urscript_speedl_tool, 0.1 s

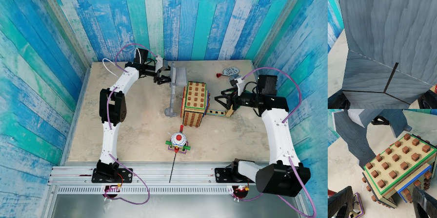R 233 665 441, -74 47 48, 65 32 69, 60. L 20 756 644, 95 31 2, -1 7 -100, 70. Camera 943, -2 87 49, 100 2 0

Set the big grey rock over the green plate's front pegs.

speedl(in_tool([0.001, -0.006, -0.006, 0.00, 0.00, 0.00]), a=5) # right
rq_move(86) # right
speedl(in_tool([-0.021, -0.008, 0.073, -0.06, -0.02, 0.17]), a=5) # left
rq_move(173) # left
